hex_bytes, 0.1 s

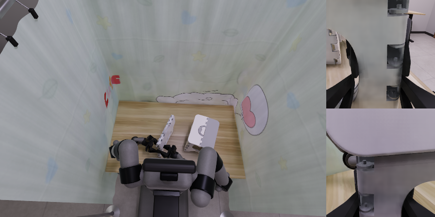R -13 1229 362, -91 -10 41, 40 12 91, 39. L -12 1257 363, 90 1 -44, -43 -12 -89, 48. Camera 1350, 1 87 49, 100 -1 0

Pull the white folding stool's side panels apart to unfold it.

8007FB7FA7FF7D88066677F180C80A7E97FB7ECF52
